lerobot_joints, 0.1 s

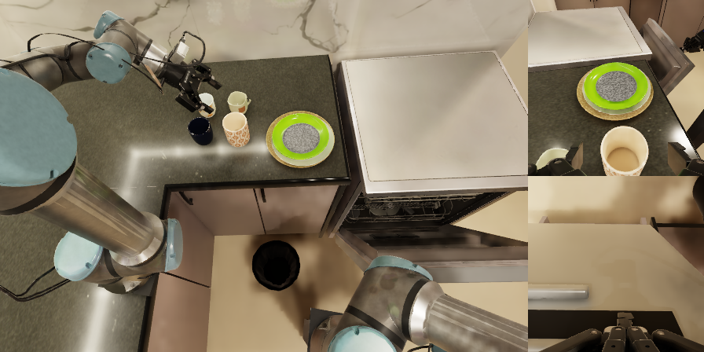R joints -26 -42 151 -163 -52 -139, 242 -535 716, 72 26 -65, -34 94 0, 0. L joints -73 -93 -117 -76 48 -67, 502 205 1045, 11 -69 -72, -99 -16 0, 87. Camera 33 -155 1662, 40 21 -89, 33 -94 -7
{"right_j1.pos": -26.5, "right_j2.pos": -42.3, "right_j3.pos": 150.6, "right_j4.pos": -163.3, "right_j5.pos": -52.2, "right_j6.pos": -138.7, "right_grip.pos": 1, "left_j1.pos": -73.4, "left_j2.pos": -93.1, "left_j3.pos": -116.6, "left_j4.pos": -76.4, "left_j5.pos": 48.0, "left_j6.pos": -66.5, "left_grip.pos": 100}

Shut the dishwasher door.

{"right_j1.pos": -22.6, "right_j2.pos": -44.1, "right_j3.pos": 152.1, "right_j4.pos": -165.6, "right_j5.pos": -49.9, "right_j6.pos": -134.7, "right_grip.pos": 0, "left_j1.pos": -73.4, "left_j2.pos": -93.1, "left_j3.pos": -116.6, "left_j4.pos": -76.4, "left_j5.pos": 48.0, "left_j6.pos": -66.5, "left_grip.pos": 100}
